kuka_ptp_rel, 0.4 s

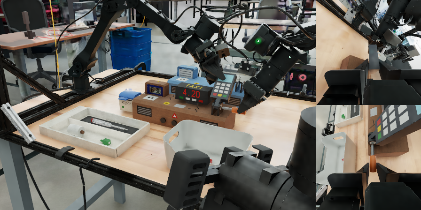R joints 14 60 31 -28 -7 20, -74 -210 100, -22 49 -84, 97 -1 -26, 15. L joints 12 125 91 1 38 -33, -4 -127 157, -50 -76 -43, -66 1 75, 18. Camera -844 -372 426, 81 45 -38, 49 -87 -1

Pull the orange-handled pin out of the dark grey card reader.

R: PTP_REL {A1 0.67, A2 -2.19, A3 -0.85, A4 -1.30, A5 0.34, A6 0.56}
R: GRIP(0.0)
L: GRIP(0.0)
